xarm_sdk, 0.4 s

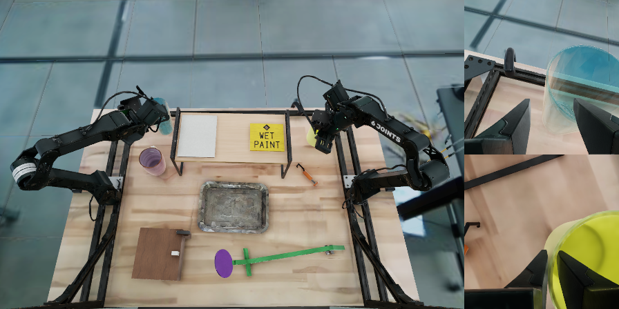R 205 -319 111, 12 30 -95, 93 -36 0, 7. L 258 317 176, 73 15 -66, 28 -96 9, 34. Camera -300 -7 1038, 42 1 -91, 0 -100 -1
right.set_servo_cartesian([204.8, -318.6, 110.6, 179.8, -19.0, 69.2])
right.set_gripper_position(79)
left.set_servo_cartesian([258.4, 316.9, 176.1, 172.4, -48.1, 21.8])
left.set_gripper_position(352)

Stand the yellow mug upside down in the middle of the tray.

right.set_servo_cartesian([202.8, -303.8, 135.5, 165.9, -17.2, 87.1])
right.set_gripper_position(0)
left.set_servo_cartesian([258.5, 316.9, 176.2, 172.4, -48.2, 21.8])
left.set_gripper_position(372)
